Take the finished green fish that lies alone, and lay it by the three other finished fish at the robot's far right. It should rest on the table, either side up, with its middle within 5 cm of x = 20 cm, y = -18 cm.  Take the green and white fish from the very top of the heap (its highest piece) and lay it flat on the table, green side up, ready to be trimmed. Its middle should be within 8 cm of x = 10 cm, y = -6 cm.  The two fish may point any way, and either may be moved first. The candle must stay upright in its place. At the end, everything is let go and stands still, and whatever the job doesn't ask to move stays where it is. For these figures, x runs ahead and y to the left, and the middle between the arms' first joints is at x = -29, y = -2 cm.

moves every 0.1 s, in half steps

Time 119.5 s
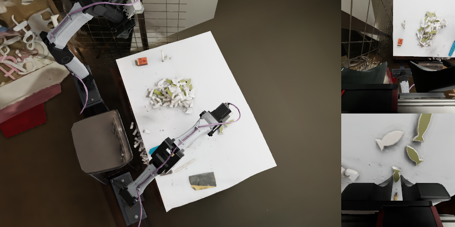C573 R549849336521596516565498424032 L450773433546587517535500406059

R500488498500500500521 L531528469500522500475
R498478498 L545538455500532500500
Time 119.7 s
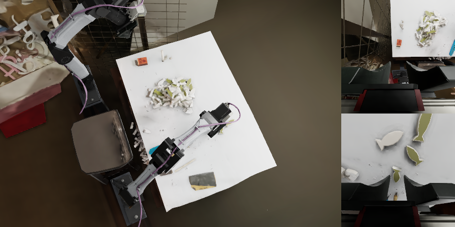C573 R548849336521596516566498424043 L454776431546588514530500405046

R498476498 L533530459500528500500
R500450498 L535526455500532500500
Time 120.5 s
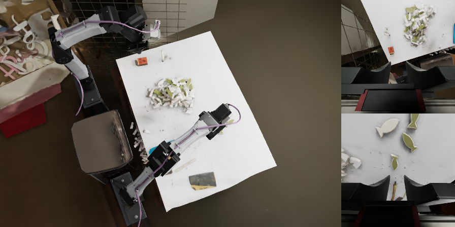C573 R545838330520597515564498424043 L467787417548588500498501400045

R485394454510510486500 L541540455498534502500
R479406442508512488500 L545540451498538502500
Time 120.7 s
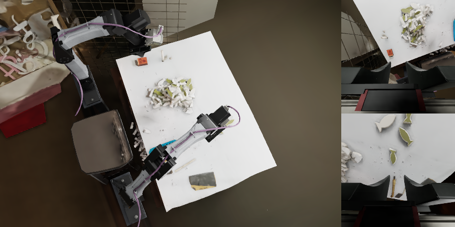C573 R544834327521597515564498423043 L470789415548587497492501400045

R481404442510512486500 L547546449498536504500
R483398442512514484500 L547548447498536502500
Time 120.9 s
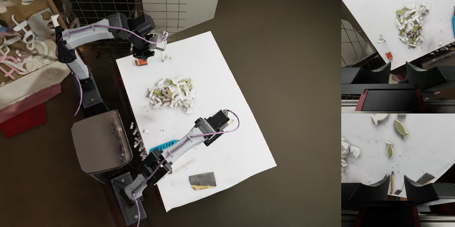C573 R541828321523596516561498421043 L475793410547588492482501402045

R483398444512514484500 L547548445498536502500
R481400442510514484500 L547550443498536502500
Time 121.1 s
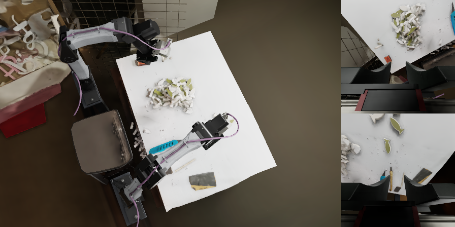C573 R540822316526595517559498419043 L479797406546588488474501404045

R477404440510514486500 L549554441498536502500
R473408439508514486500 L549556441498538504500
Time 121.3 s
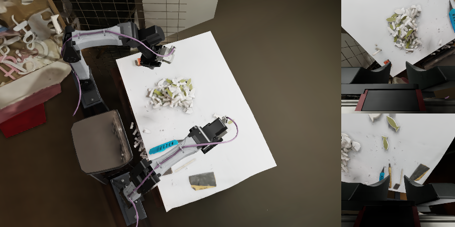C573 R538816312528594518557498418043 L483801402545588485466501406045

R473410439510514486500 L545556443498538504500
R473410437510514486500 L543554447498538502500
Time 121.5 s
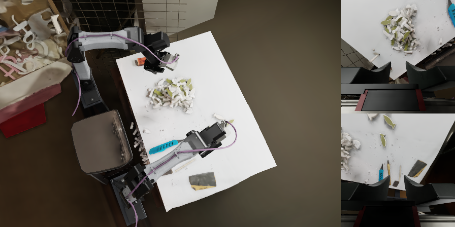C573 R536811307531593519554498416043 L487806398542589481458501409045

R471412437508514488500 L541548449498538500500
R471412437508514488500 L537546451496540500500
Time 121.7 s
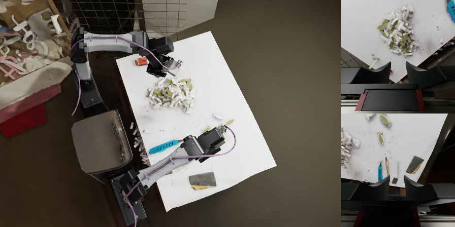C573 R534805301534592518551498414043 L489810395539589478450500413045

R471414439508514488500 L537546453496540500500
R471418439508512486500 L537540455496540498500
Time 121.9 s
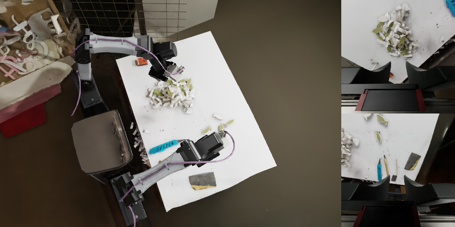C573 R533800296536592518548498412043 L491815392535590474443498418045

R471418441508512486500 L537536457496542494500
R471424445508510488500 L537528459496542492500
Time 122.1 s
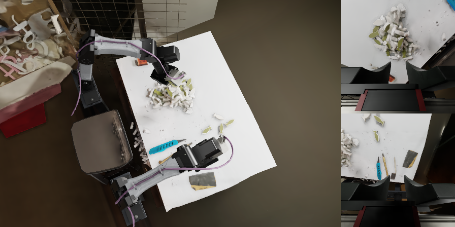C573 R530796291538591517545499410043 L493819390532590471436498423045

R473430453508508488500 L533524463496540492500
R483442472508504488500 L527512471496530494500
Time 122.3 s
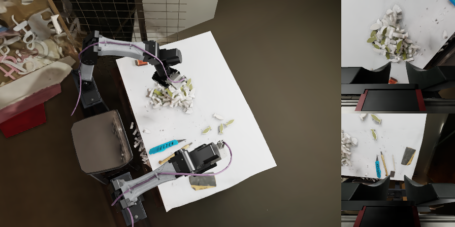C573 R529793287539591517542499409043 L494822388530590468430497428045

R488446482508500488500 L523514474496530494500
R490450488506500488500 L521514474496530492500
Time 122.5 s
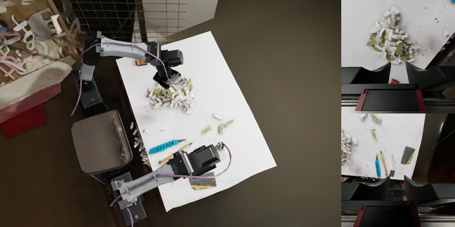C573 R528793286538591517542499409043 L496823387528590466426498432045

R490450488506500488500 L519518474496530494500
R492446490508500486500 L517518474496528494500
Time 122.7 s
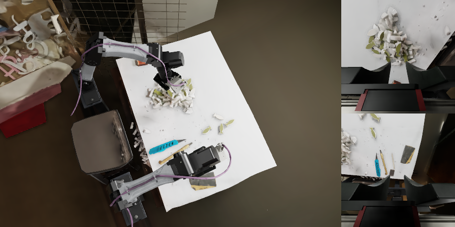C573 R528793285538591517542500409043 L496825387527590465423498436045

R494446490508500484500 L518514478496524496500
R496448494506500484500 L518510480496518494500
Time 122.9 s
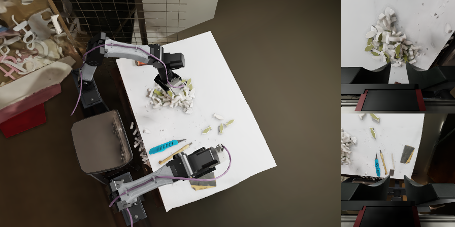C573 R527792284538591517541500409043 L496827386524590464420497440045

R494450498506500486500 L518508480496514494500
R496454498506500486500 L516510480496512494500
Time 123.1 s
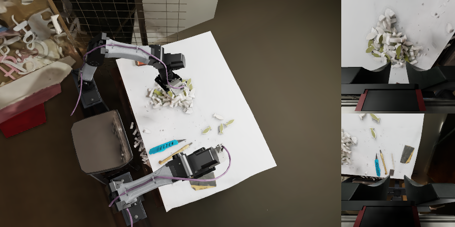C573 R527791284539591517541500409043 L497827385525590463419499442045

R496454500506500486500 L512516478494512498500
R496456500506500486500 L508514480494510500500
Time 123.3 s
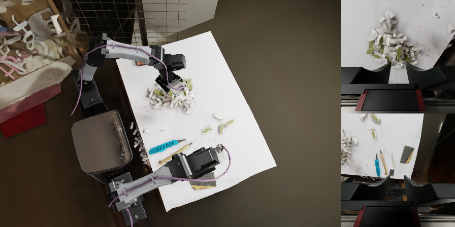C573 R527790284540590518541500409043 L498828385525589463418499443045

R496460498506500488500 L506512482494508500500
R498476500502500494500 L506504484496506498500
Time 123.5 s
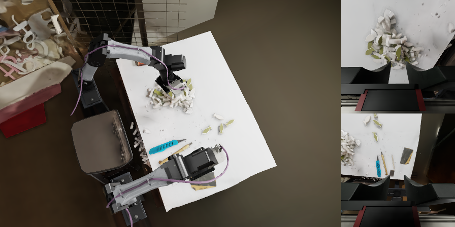C573 R527786284544588520541500409043 L498829385524590463418498443045

R500492500 L506502484496506498500
R500504500 L504502484496506498500
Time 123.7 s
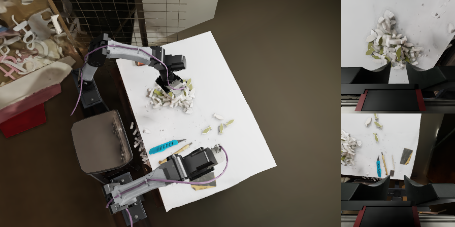C573 R527785284545587520541500409043 L498829384525589462418499443045

R502506502 L504502486496506498500
R502508502 L504502488496506498500
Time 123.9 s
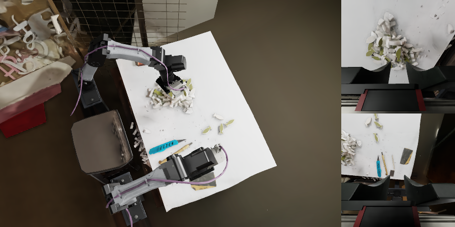C573 R527785284545587520541500409043 L498829384525589462417499444045

R502506500 L502504492
R502506500 L502504496
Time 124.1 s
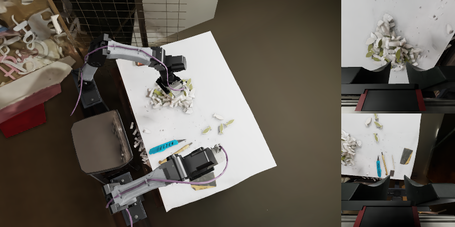C573 R527785284544587520541500409043 L498829383524589461416498445045

R502506502
R502506502
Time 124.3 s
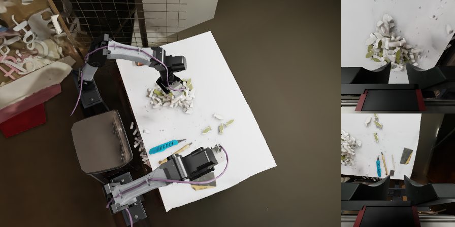C573 R527785284544588520541500409043 L499829383524588460416498445045

hold
hold
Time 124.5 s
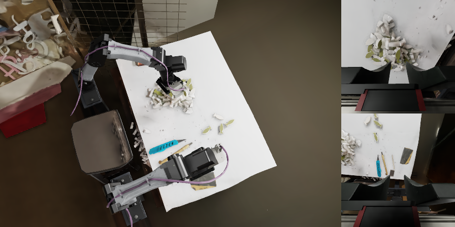C573 R527785284544588519541500409043 L499829383524588460416498446045

hold
L502510496498500500500
L506520492496502500500
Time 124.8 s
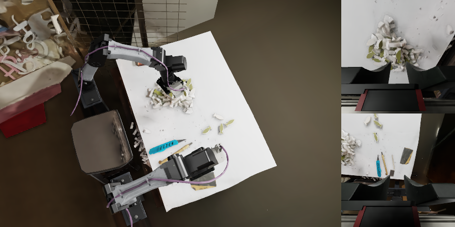C573 R527785284544588519541500409043 L499829383525588460416499446045

L504530488494504502500
L498536486494504504500
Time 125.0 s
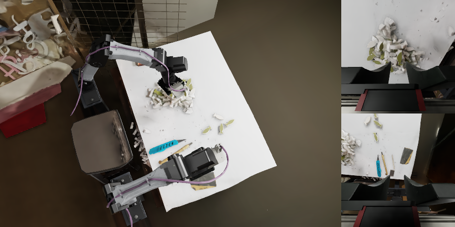C573 R527785284544588519541500409043 L501831382526587458416499446045

L494532488494504504500
L494526490496502504500
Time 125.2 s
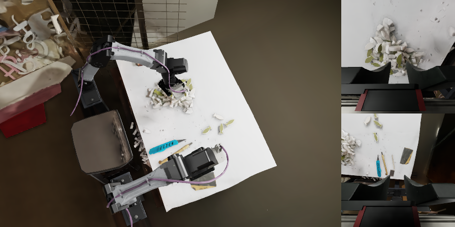C573 R527785284544588519541500409043 L501833381525587457415498447045

L494524494
L494524494
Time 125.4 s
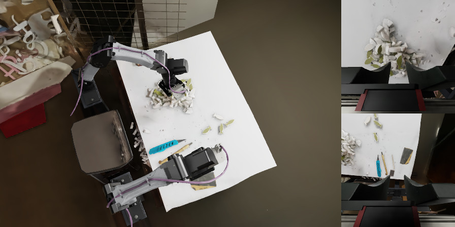C573 R527785284544588519541500409043 L501835380525586456415498447045

L490522496
L490520496
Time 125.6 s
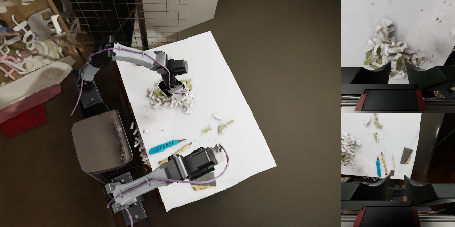C573 R527785284544588519541500409043 L501836380525586456415498448045

L492518496
L492518496
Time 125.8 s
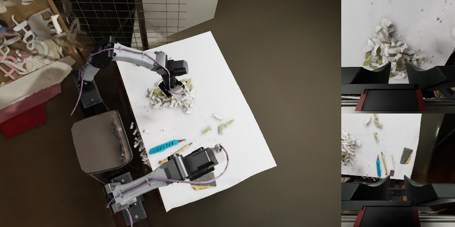C573 R527785284544588519541500409043 L501837380525586456415498448045

L492518498
L492514498
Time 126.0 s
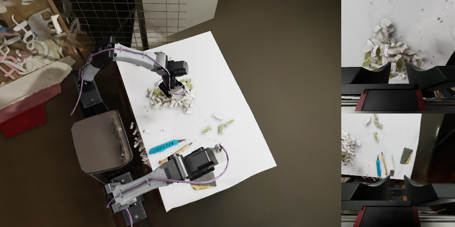C573 R527785284544588519541500409043 L502838380525586456415498448045

L492512500
L492508500
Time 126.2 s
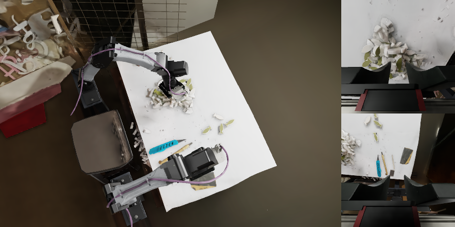C573 R527785284544588519541500409043 L501838380525586456415498448045

L492508500
L492508500
L490508500
L492506500
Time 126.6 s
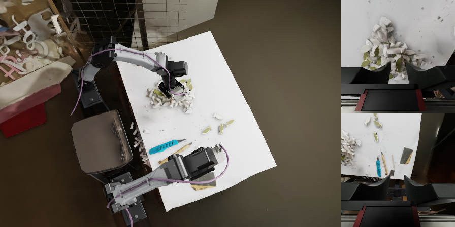C573 R527785284544588519541500409043 L501839380524587456415497448045

L496504500
hold
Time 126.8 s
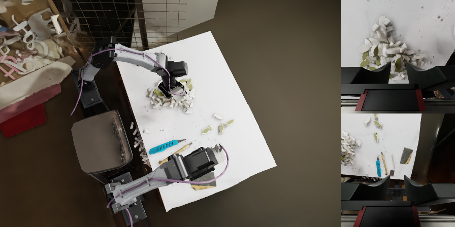C573 R527785284544588519541500409043 L501839380524587456415497448045

hold
L498500500500500500463
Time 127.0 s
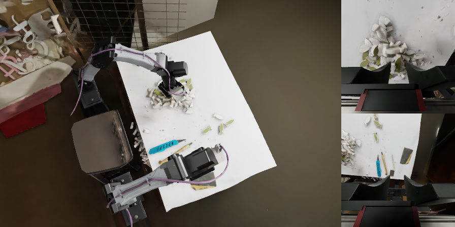C573 R527785284544588519541500409043 L501839380524587456415497448037

L498500500500500500463
L500500500500500500480
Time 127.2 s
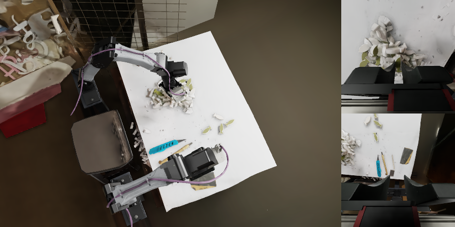C573 R527785284544588519541500409043 L500839380523587456415497448017

L500498500500500500492
L500498500500500500492
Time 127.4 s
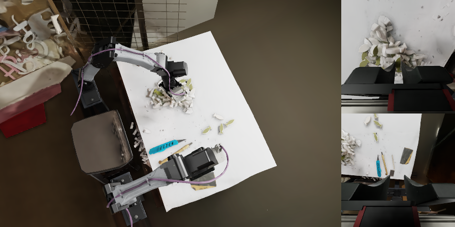C573 R527785284544588519541500409043 L500839380523587456415497448017

L500498500500500500492
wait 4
L500490500
L500480500
L502466500
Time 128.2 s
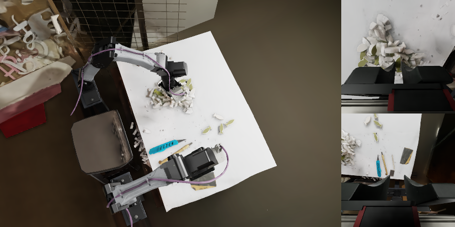C573 R527785284544588519541500409043 L499839380521587456415494448017

L508452500
L522440482502490494490
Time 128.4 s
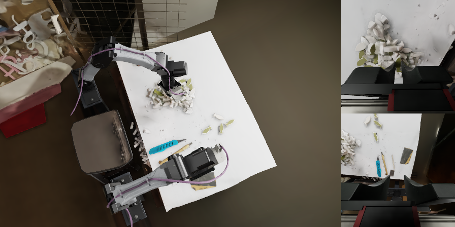C573 R527785284544588519541500409043 L499837379520588456415493448017

L527436465506480496490
L531450441512468502490
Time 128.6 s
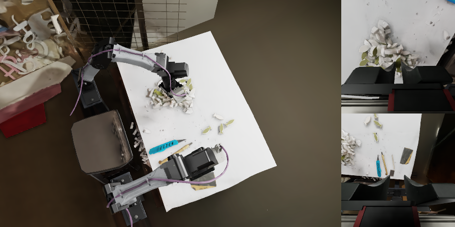C573 R527785284544588519541500409043 L500833375522588457417494445017

L535468433516456506490
L535490433518446510490
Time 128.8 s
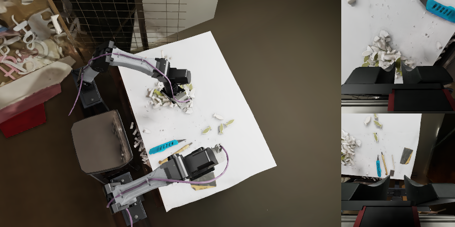C573 R527785284544588519541500409043 L503830367524589462421495438017

L531506437520440516490
L531508445520436514490
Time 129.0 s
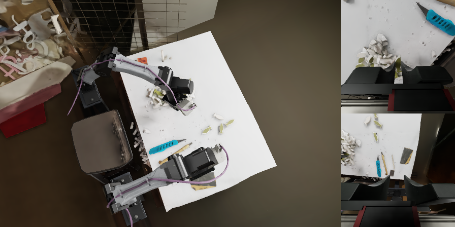C573 R527785284544588519541500409043 L504832361522592469430493429017

L535506447522436510490
L533514459520442506490
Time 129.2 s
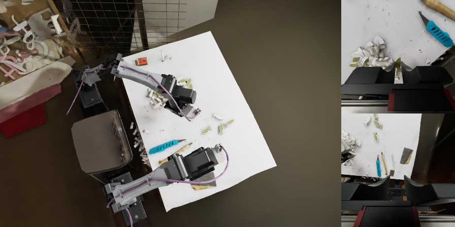C573 R527785284544588519541500409043 L505833355521595476440494420017

L533524467518448504490
L526536485514462500490
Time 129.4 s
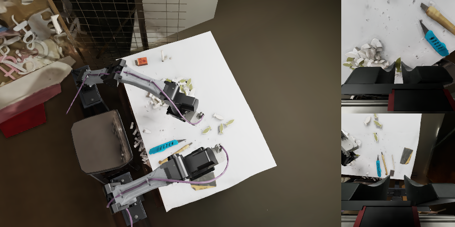C573 R527785284544588519541500409043 L507835351521596480447494416017

L522538498510474496490
L520532504508484494490
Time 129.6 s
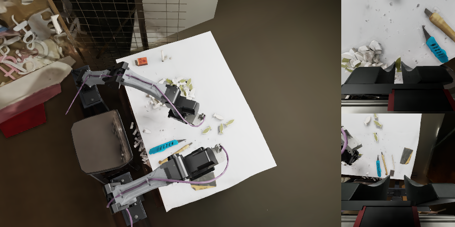C573 R527785284544588519541500409043 L509839349523596483453496412017

L510526510508490498490
L504530510508494500490
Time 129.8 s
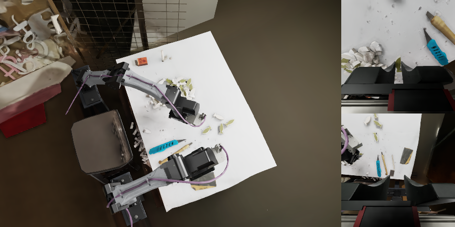C573 R527785284544588519541500409043 L509840349524596484455496411017

L502532510508496500490
L502532510508496500490
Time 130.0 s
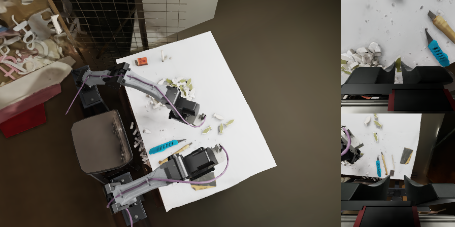C573 R527785284544588519541500409043 L509841349524596484456496411017

L502530512508498500490
L502526512508498500490
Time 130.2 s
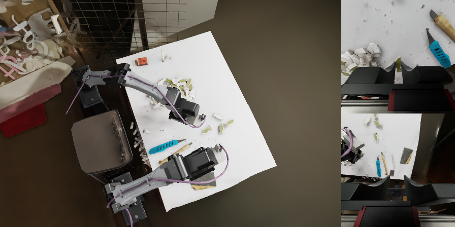C573 R527785284544588519541500409043 L509844349524596484456496410017

L502524512508498500490
L502526512508498498490
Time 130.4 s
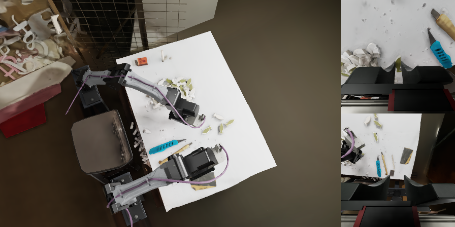C573 R527785284544588519541500409043 L509845349524596484456496410017

L502524512508498498490
L500516512508498500490
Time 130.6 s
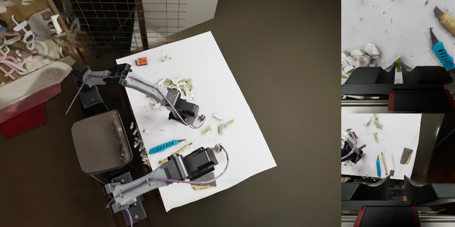C573 R527785284544588519541500409043 L509846349523596484456496410017

L504506510508498498490
L506506510508498498490
L506506510508498498490
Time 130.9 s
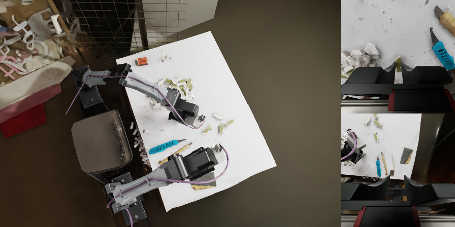C573 R527786284544588519541500409043 L509847349523596485456496410017

L506506510508498498490
L506502508506498498490
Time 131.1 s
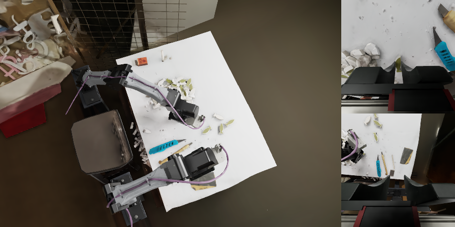C573 R527786284544588519541500409043 L509848350523596487456498410017

L506498506
L504496502
